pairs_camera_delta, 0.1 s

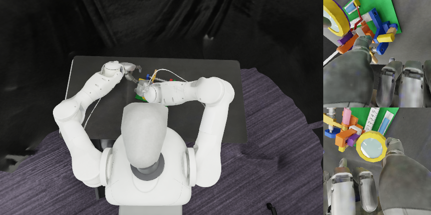R -88 -92 1168, 19 -6 98, 84 53 -13, 83, tips -51 -53 201, -48 -150 198, -17 -77 100, 3 -78 93, 23 -84 83. L -153 -195 1239, 33 42 85, 9 -91 42, 65, tips -52 59 201, -51 136 201, -20 75 101, 1 77 96, 18 80 85. Camera 1240, 1 -30 -95

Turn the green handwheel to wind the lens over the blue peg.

R: rotation rx=-0.1 ry=+0.0 rz=+0.0 grip=-1 thumb thumb_x=+0 thumb_y=-1 thumb_z=+0 index index_x=+0 index_y=+1 index_z=+0 | L: position x=+0 y=+0 z=+0 rotation rx=+0.0 ry=+0.0 rz=+0.1 grip=+2 thumb thumb_x=+0 thumb_y=+1 thumb_z=+0 ring ring_x=+0 ring_y=+0 ring_z=+0 little little_x=+0 little_y=+0 little_z=+0
